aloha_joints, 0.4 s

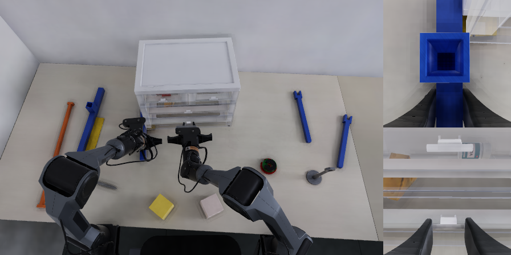R joints 48 129 -68 68 -48 -34, 411 25 68, 91 10 -40, 11 -99 0, 29. L joints -24 108 -49 28 20 -53, 347 203 25, 35 4 -94, 13 -99 0, 22. Camera 10 -6 937, 41 2 -91, 5 -100 0
[-0.426, 1.885, -0.853, 0.496, 0.346, -0.926, 0.22, 0.841, 2.251, -1.194, 1.186, -0.839, -0.592, 0.30]

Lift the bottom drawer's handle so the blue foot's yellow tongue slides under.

[-0.436, 1.889, -0.851, 0.518, 0.338, -0.939, 0.00, 0.854, 2.328, -1.172, 1.189, -0.796, -0.521, 0.00]
